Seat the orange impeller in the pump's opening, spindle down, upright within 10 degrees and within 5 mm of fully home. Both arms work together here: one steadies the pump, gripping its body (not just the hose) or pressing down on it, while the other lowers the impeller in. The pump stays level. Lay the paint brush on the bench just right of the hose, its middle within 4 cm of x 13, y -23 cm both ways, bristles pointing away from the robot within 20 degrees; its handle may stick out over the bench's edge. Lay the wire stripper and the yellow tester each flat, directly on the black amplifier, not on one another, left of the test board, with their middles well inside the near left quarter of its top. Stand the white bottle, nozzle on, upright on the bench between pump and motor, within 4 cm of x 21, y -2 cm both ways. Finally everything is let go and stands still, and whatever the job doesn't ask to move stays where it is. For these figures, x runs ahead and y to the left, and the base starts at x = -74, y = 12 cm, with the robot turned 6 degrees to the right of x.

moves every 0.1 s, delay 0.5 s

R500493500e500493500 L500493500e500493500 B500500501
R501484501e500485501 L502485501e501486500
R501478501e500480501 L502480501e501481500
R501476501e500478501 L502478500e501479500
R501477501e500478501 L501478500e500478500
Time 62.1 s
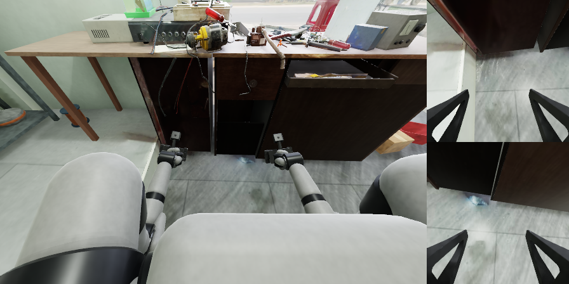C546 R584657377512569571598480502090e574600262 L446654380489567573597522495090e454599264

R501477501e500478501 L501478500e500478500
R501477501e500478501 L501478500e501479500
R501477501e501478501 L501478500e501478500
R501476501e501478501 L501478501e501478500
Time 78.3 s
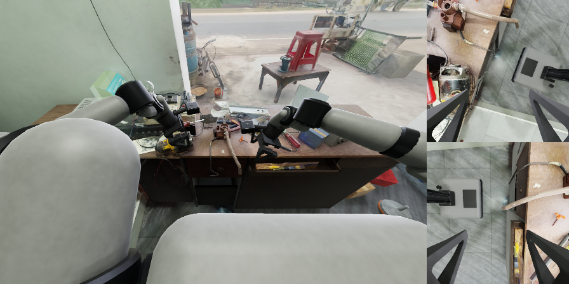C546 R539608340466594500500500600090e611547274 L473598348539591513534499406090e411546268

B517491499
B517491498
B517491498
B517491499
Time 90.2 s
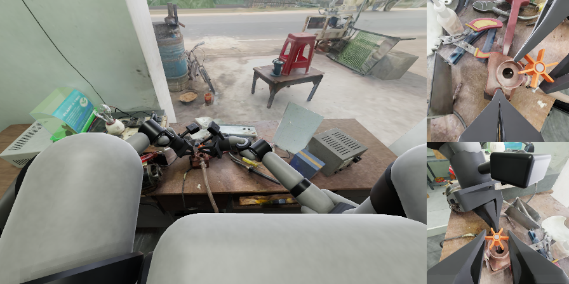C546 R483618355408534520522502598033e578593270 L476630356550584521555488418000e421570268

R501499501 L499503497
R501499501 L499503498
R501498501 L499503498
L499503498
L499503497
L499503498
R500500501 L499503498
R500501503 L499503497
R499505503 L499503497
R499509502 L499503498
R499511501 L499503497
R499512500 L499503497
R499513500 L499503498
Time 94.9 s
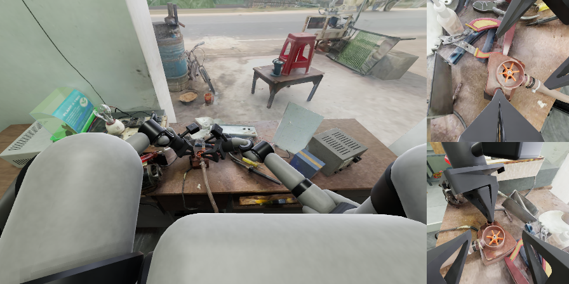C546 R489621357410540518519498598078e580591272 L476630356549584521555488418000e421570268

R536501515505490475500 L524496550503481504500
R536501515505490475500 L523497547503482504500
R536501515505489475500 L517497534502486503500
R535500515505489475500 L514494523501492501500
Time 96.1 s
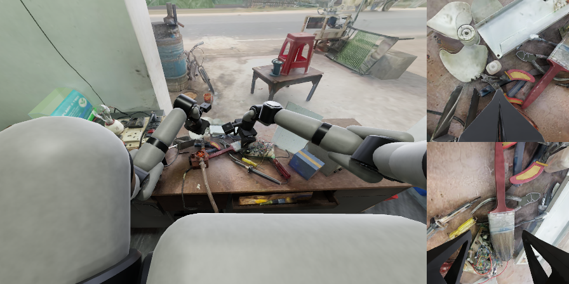C546 R530626372482598505466489593078e587558293 L487623383526588539585499447000e448577289

hold
hold
hold
hold
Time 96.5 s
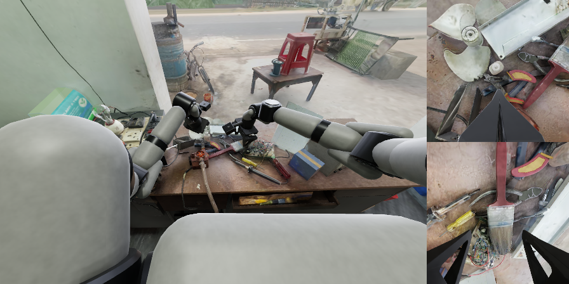C546 R532626373487599506462490592078e586556294 L486621384525588540586500448000e448576290

hold
R499503501 L500499501501500500540
R498506502499500500500 L500499500501500500540
R496515505497500500500 L501499500500500499538
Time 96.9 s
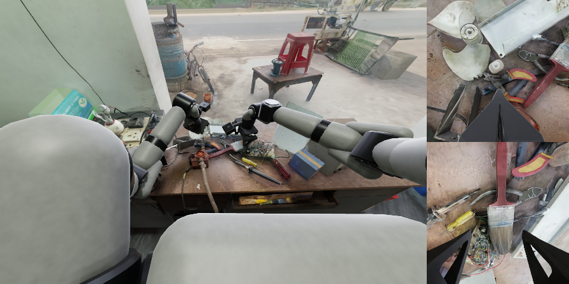C546 R532626373487599505462490592078e586556294 L486622383525589539586499448000e448576290

R494522507496500499500 L501499500500500499518
R492525505496500500500 L501498500500500499506
R490527502496499501500 L501498500
R493524500497500501500
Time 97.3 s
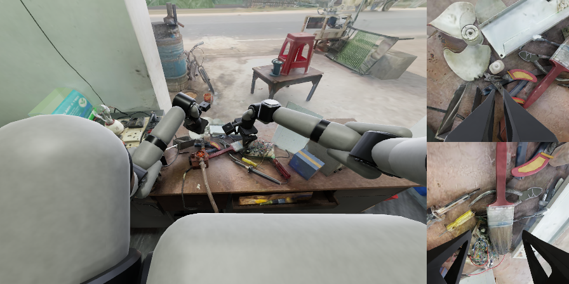C546 R531626373488599505462490592078e585557295 L485622384524588540586500448022e448576290

R495519499
R496511500 Le495493501
R497505501 Le495493502
R499502501 L495499501
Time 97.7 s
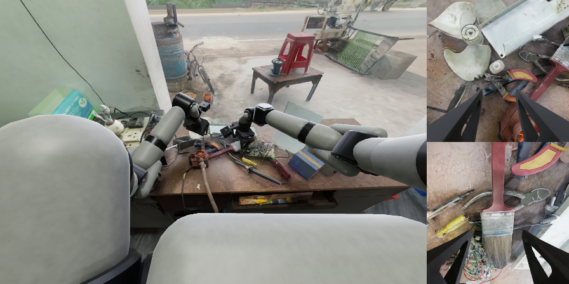C546 R530637375490599499461497592078e577559298 L485622384524588540586500448049e447576290

L497499501
hold
hold
hold
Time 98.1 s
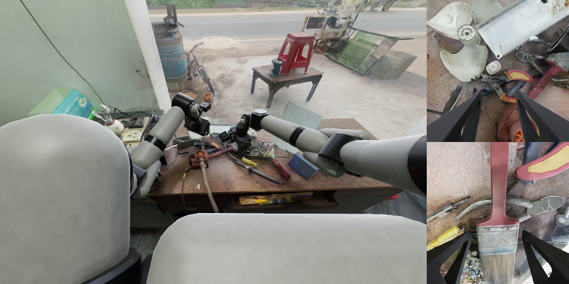C546 R529642375490599498461498592078e573562299 L487622383527588539585497448049e447575290

hold
hold
hold
hold
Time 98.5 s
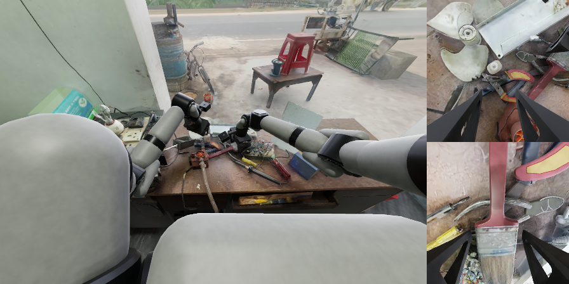C546 R528642375489599498462498592078e573562299 L486622383525588540585499448049e447575290

hold
hold
R500500500499500500494
R500501500499500500494
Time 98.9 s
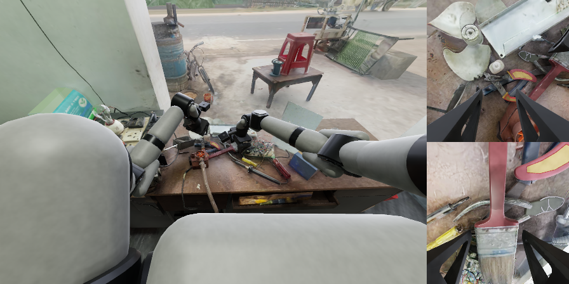C546 R528642375489599498462497592078e573562299 L485622383525588540586499448049e446575290

R500501500500500499488
R499501500500500500488
R499498499500500500488
R500495499500500500488
R501483500499500500488
R500471500499500500488 Le496493501
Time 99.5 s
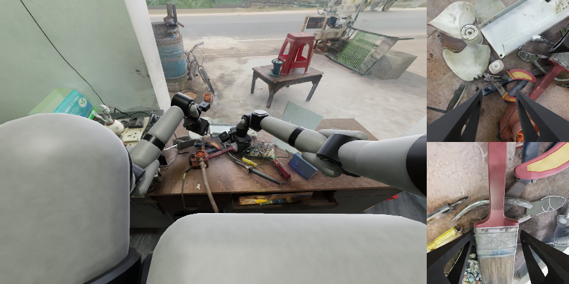C546 R529643375489599498462498592070e572562299 L485622383525588540586499448049e446574290

R500462498500498500494 Le495492502
R499457498500496500494 L498498501
R497469491499489500494 L498498501
R495481485499482500504
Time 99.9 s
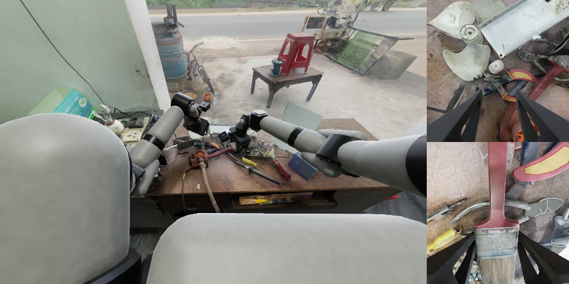C546 R528642375489599498461497592058e573562299 L485622383525588540586499448049e446574290

R492494477497476499500
R491500474497474499500
R489502473497472500500e499489502
R490500476497472500500e496487504
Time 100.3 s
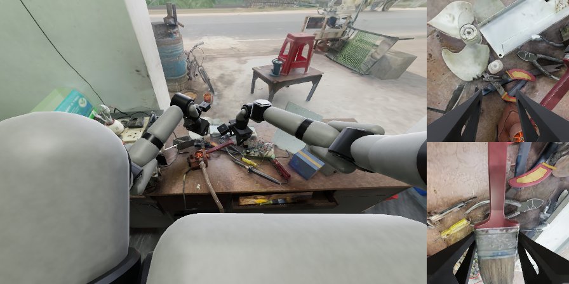C546 R526627374488599498454497589058e577557298 L486622383525588539585499448049e445573290

R490498479498473500500
R488498479498473500500 Le497493502
R484499476498472500500 L502499501500495501500e504501501
R485501476498472500500 L502497502501490501500
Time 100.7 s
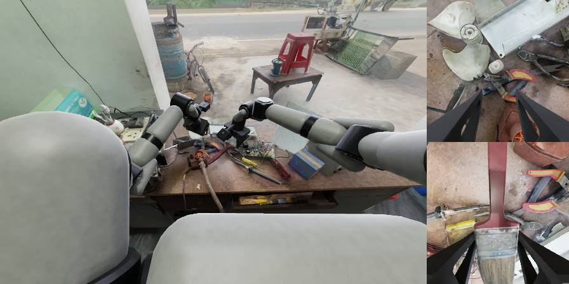C546 R521627363491599490424500565058e579554298 L485622383525588540586499448049e445573290

R489502477498473499500e484490507 L510498501500484499500
R489503477499473499500e481488507 L518504497499481498500
R488508484500478500500 L522508501500484498500
R490516490500484501500 L520512505500488498500
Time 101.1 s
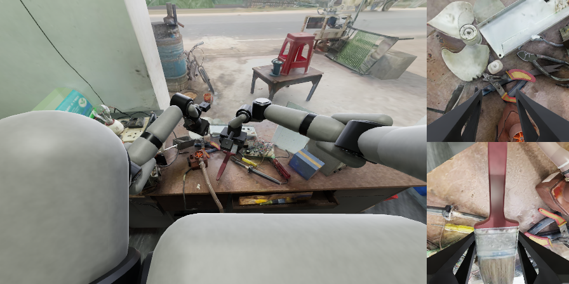C546 R517628354495599484405500530058e576552300 L485622384523588542587501450049e447574290

R495529493499491500500 L511521510499493499500
R497538494498497500500 L507527513e518498505
R497532496 L506526514e515495506
R496523497 L512521515
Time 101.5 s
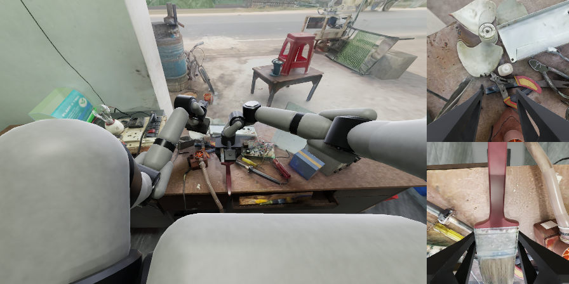C546 R514631345502598481400502497058e571551302 L486622386512588547596502471049e456580290

R496512498 L510516512
R497504500 L506511510
R498500501 L506505507
L506501505
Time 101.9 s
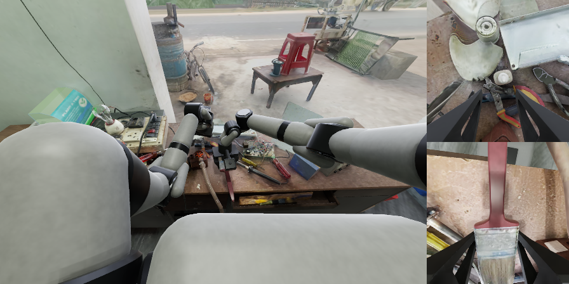C546 R513644343505598481401502486058e564557302 L487633390506588546598504481049e467582292

R499498500 L505498503e507501500
R499498500 L505497502e506502498
R499498500 L507498500
L507499499
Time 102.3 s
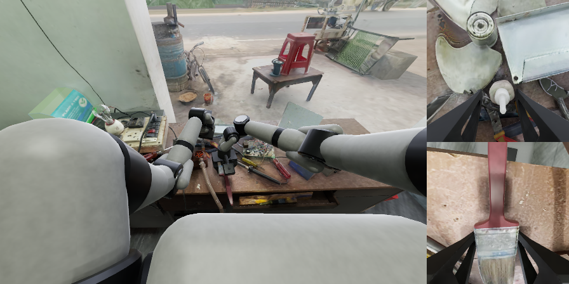C546 R512648343504598481401501485058e561560301 L489640393507588546598502480049e470579295

L506499499
L506499498
L504500499
L502499499
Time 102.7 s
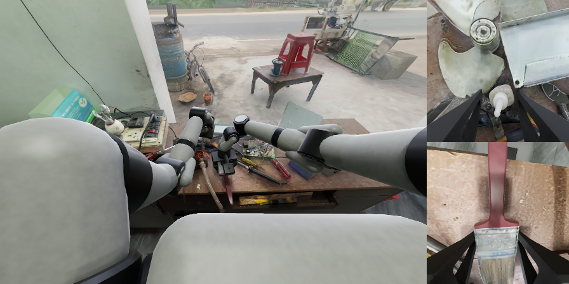C546 R512648343504598481401501485058e561560302 L489639395507588548598503481049e471579295

L502499500
hold
hold
R501499500500500500517 L500498500501500500495
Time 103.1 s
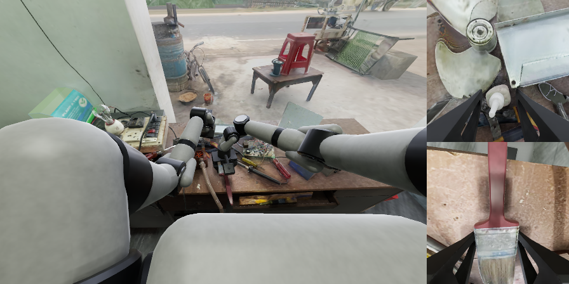C546 R512648343504598481401501485058e561560302 L490639395508588547598502480049e471579295

R500499500500500500517 L500498500501500500495
R501499501500500500512 L499500500500500500492
L498499500500500500492
L499498501500500500492
L499499500500500500492
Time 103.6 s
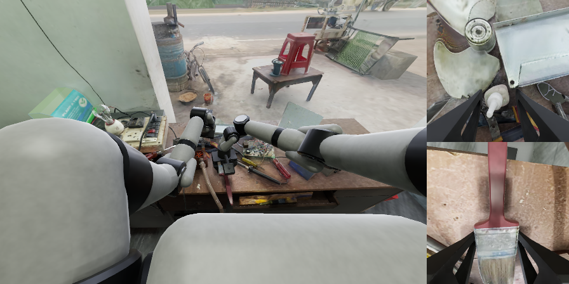C546 R512648343504598481401501485062e561560302 L491639395508588547598501480048e471579295

L500499500500500500492
L500500500500500500492
L500499500500500500492
L500499500500500500495
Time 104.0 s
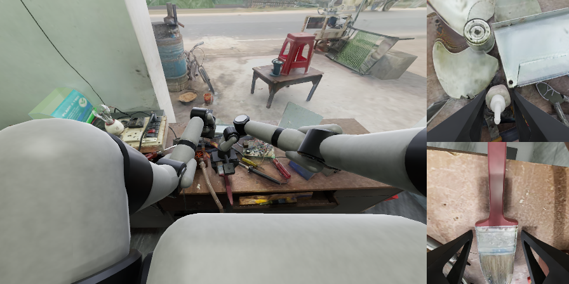C546 R512648343504598481401501485074e561560302 L491639395509588548598501480035e472579295

L500499500500500500506
R500498500
R500497500
R501486500 L500496500
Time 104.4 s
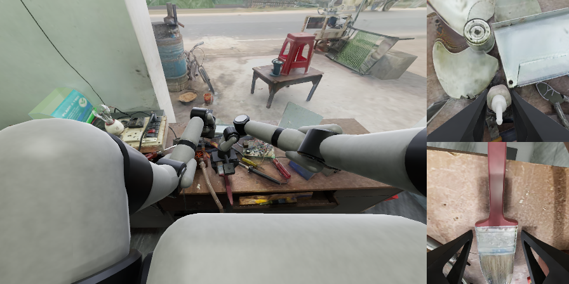C546 R511648343504598480401501485074e561560302 L491639395509588548598501480033e472579295

R501474500 L500493500
R504465504501504498500 L499482500
R511466506501509497500 L499471501
R516477506501517495500 L498460500
R518488506501522494500 L495453500
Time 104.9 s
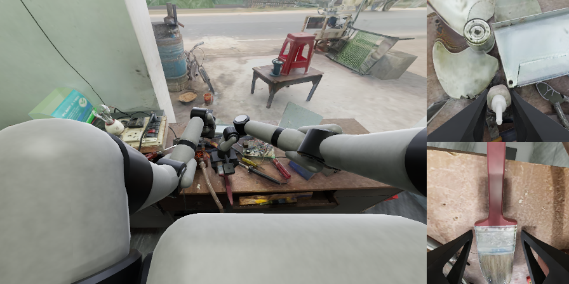C546 R510646342502598479401499485074e562559302 L491639395509588547598501480033e471579295

R520496505500525494500 L488459491501502501500
R520500505499527494500e517486496 L481468481501504501500
R521501504499527494500e515486496 L469486465500507501500
R518497507500527495500 L465503452498510501500
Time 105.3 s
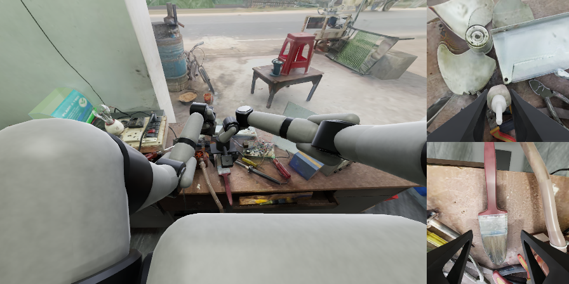C546 R510633344501598481400501497074e569553302 L492630394510588546598500479033e470579295

R516496507500527496500 L459509446498511502500
R517498506500527495500 L459508446499511502500
R518501503499527495500 L460506446499511501500
R517500504499527495500 L459506448499510501500
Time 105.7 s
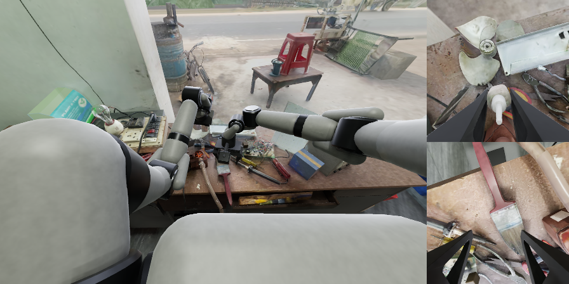C546 R516634345502598479405509529074e575550300 L488615390512587549597501475033e464580292

R516499504499527495500 L466512456499508502500
R515499504499527495500 L474519463498506502500
R515499504499526495500e502493500 L485531474498501501500
R516499504500526495500e501494500 L491537484498498501500e493501480
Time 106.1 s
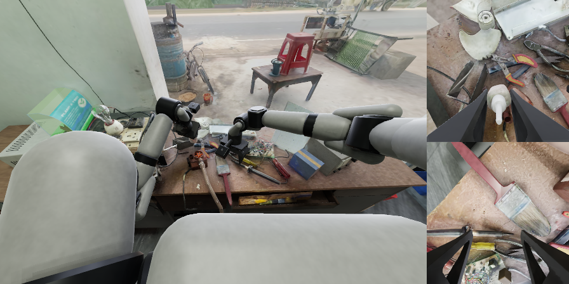C546 R523633348500598478427515567074e580547298 L472616367521587544591500458033e440585275

R516498504500527495500 L496537492499496500500e498502488
R515499504499527495500 L492535495498495501500
R514499504499527496500 L495525497499497501500
R513499505500527496500 L498518498
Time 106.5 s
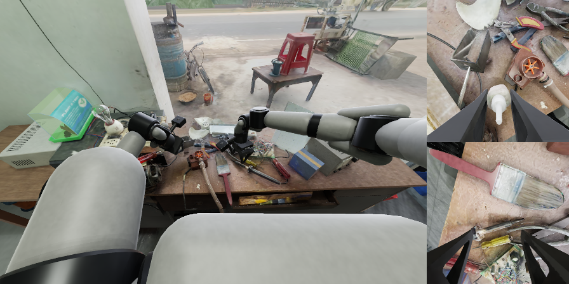C546 R527633350498597478455519587074e582546298 L461622354523588542587500451033e426583261

R514501503499527496500 L497509501
R512502502498527496500 L496505501
R511501502499525496500 L498502501
R509501501499522497500 L498501501
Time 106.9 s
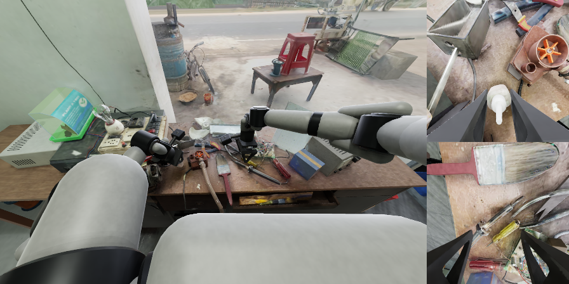C546 R535632354497598479499521598074e582546298 L460636349523589540589498454033e425585255

R505501499499515498500 L497501501
R504501499499510499500 L497501501
R501501498499505500500 L497501501
R500501498 Le497495502
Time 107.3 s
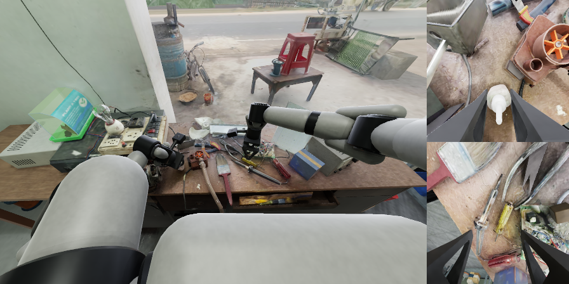C546 R542632356496598481537519591074e580548299 L460639350523589540589498454033e426585255

R500501497 Le497495502
R500500497
R500500497
R500500498
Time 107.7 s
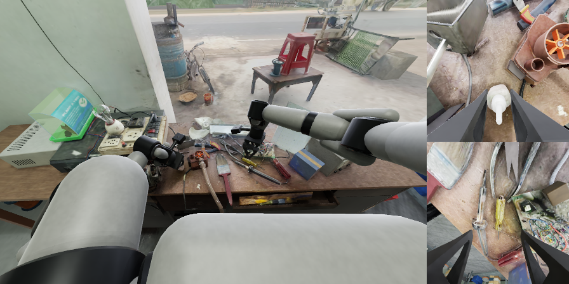C546 R543632357495598482550518585074e579550299 L460639350522589541589499454033e426585255

hold
hold
hold
hold
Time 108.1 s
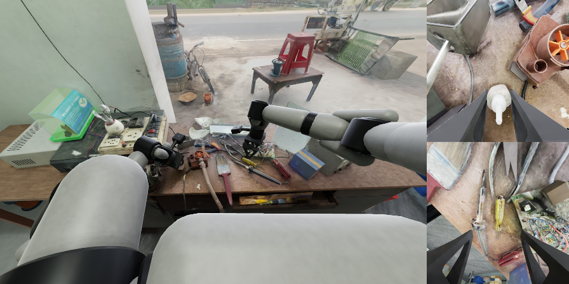C546 R543632357495598482551518584074e579550299 L460639350521588542589500455033e425585255

R500499499499500500495 L501499500500499500517
R500499499499500500495 L501499500500499500517
R500498500500500500492 L502498501500500500511
R499499500500500500492 L502498500
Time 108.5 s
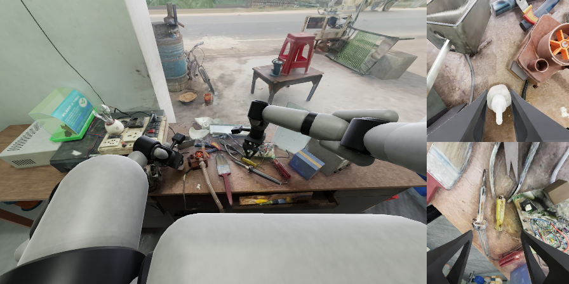C546 R543633356495598481551519584074e579550299 L459639350521589542589500455033e425585255

R500499500500500500492 L501498501
R500498500500500500492 L500497501
R500498500500500500492 L500497501
R500499500500500500492 L501498501
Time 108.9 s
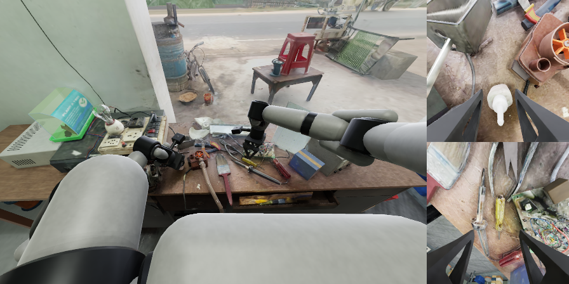C546 R544633356495598481552519583068e579550299 L459639350520589542589500455048e425585255

R500499500500500500492 L501498501
R500499500500500500492 L501498501
R500499500500500500492
R500499500500500500492
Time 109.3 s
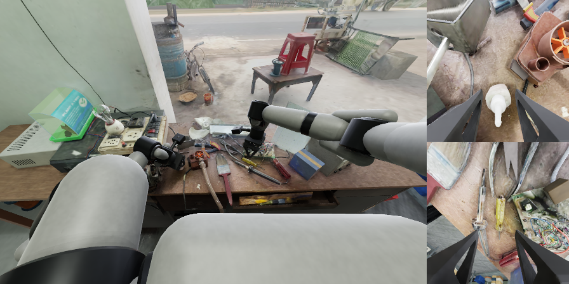C546 R543633356495598481552519583055e579550299 L459640350521589541589500455048e425585255

R500499500500500500493
hold
hold
hold
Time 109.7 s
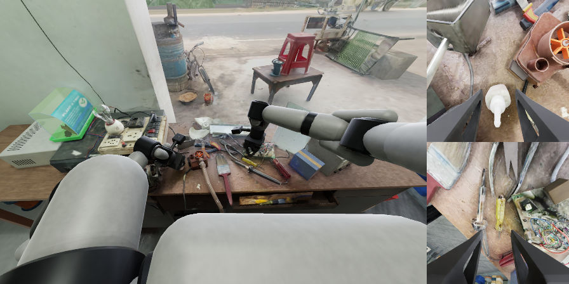C546 R543633356495598481552519583040e579550299 L460640350521589541589500455048e425585255

hold
R501501500501500499500 L500498500
R501503499502500499500 L500496500
R500511498506501498500 L500487500500501500500
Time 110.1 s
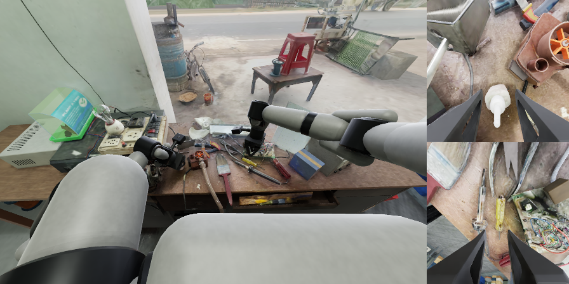C546 R543633356495598481552519583033e579551299 L460640350521589541589500455048e425585255

R501519497509502497500 L500478500500503500500
R503526495509503496500 L502463504502508500500
R506530495509503496500 L501456504502511500500
R504525498507501497500 L500458506502513500500e474457513
R503520498504501498500 L501464507502514500500e475452513
R502511502 L500475506501511500500
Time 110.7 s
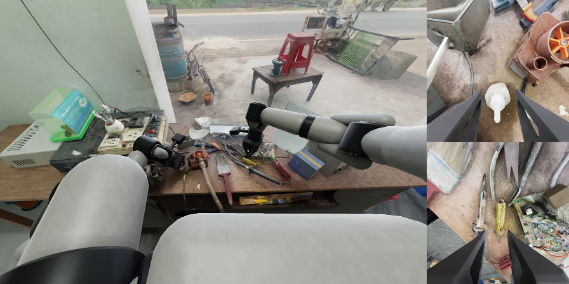C546 R541636356496599488552512584033e580555297 L460636350521589541589500454048e423582256

R502505503 L498483504501507501500
R502501504e500495502 L499493501500504500500
R500499504e500494502
R500498503
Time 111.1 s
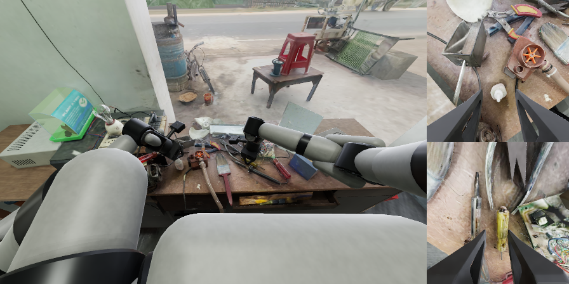C546 R542646354499600496555504583033e581564294 L461622352528588540581500442048e418573259

R499498502
hold
R499499501
R499499501
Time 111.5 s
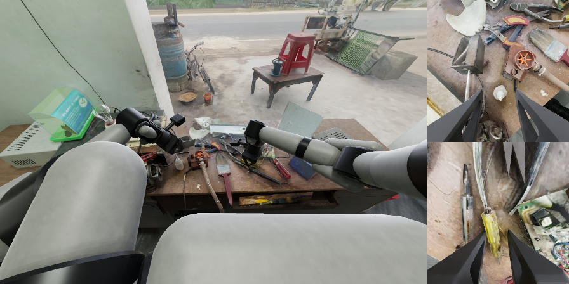C546 R544648354501600498557501582033e581565293 L462616353532587538576500435048e414565261

hold
hold
R500499501500500501495
R500499501500500501495
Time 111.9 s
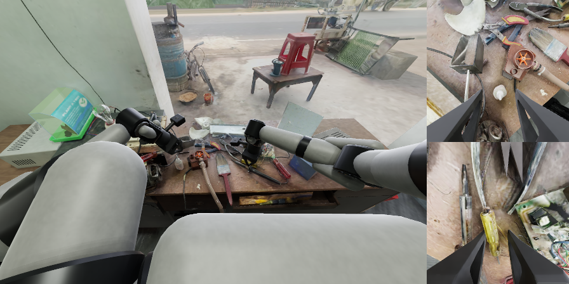C546 R544648354501600498556501583033e581565293 L461616353532587537576500435048e414564261

R501499500500500500490
R501499500500500500490
R501499500500500500490
R501499500500500500491
R500499500500500500492
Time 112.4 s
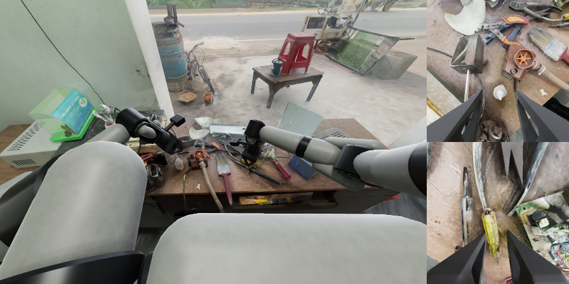C546 R543648355500600499556501583028e581565293 L461616353532587537576500434048e414564261

R500499500500500500493
R500499500500500500495
R500499500500500500505
L501499501
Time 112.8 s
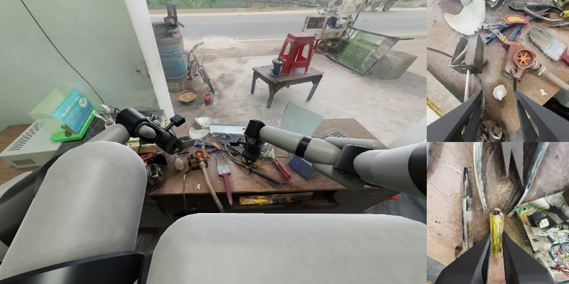C546 R543648355500600499556501583016e581565293 L461616353532587537576500434048e414564261

R500498500 L501499501500501500500
R500489500 L506499505499507502500
R501481500 L510500509498511504500
R500466500 L515497516498517506500
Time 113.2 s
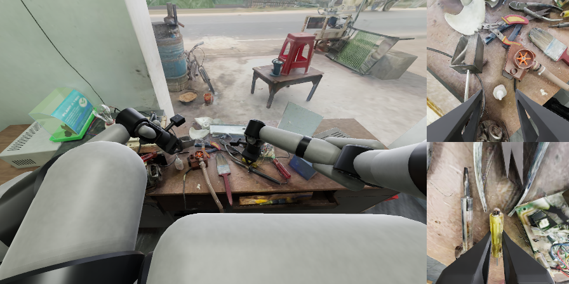C546 R543648355500600499556501583015e581565293 L461616353532587537576500434048e414564262

R503458498500499500500 L520494522499523507500
R504452492501492501500 L526492524499526507500
R507451487501486503500 L527491526499525507500
R513453479501480504500e537445484 L528493525498525507500
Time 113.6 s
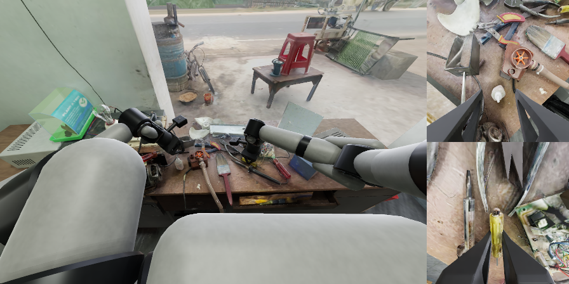C546 R542646355500600499555501583015e581563293 L463618353533589532571499430048e414562264

R516453475502476505500e539440475 L530495523498526506500
R517451474502475505500 L530498523500527507500
R516451474502474505500 L531501522501526507500
R515455475503476505500 L532505520503526507500
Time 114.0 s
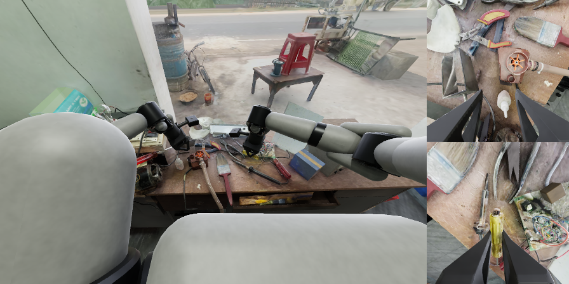C546 R541627352496600499545502589015e590550292 L471620360531594515541501409048e420553277

R515459475502478504500 L532508520504527507500
R513471484502485502500 L531509519504527507500
R510481490501491501500 L531510520505526507500
R505492495500496500500 L531508518505524506500
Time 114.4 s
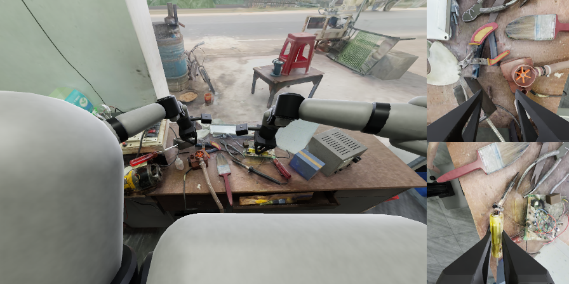C546 R544609340486599498508503600015e603531281 L480621369524597503505502400048e431550289

R501497498 L530507516503522506500
L522503512502516504500
L517499508502510502500
L509498504502505501500
